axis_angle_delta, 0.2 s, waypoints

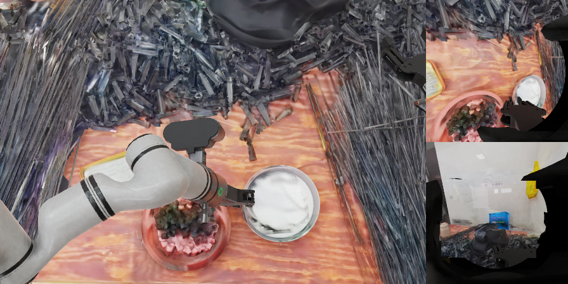R 516 -314 250, 92 27 -29, 28 -96 -2, 62. L 281 -59 37, -1 -41 -91, 0 -91 41, 19. Camera 159 -5 908, 27 1 -96, 2 -100 0

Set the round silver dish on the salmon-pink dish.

left position: 0.2 0.0 -0.3; rotation: -0.22 -0.97 -0.08 0.1; gripper: 0.0
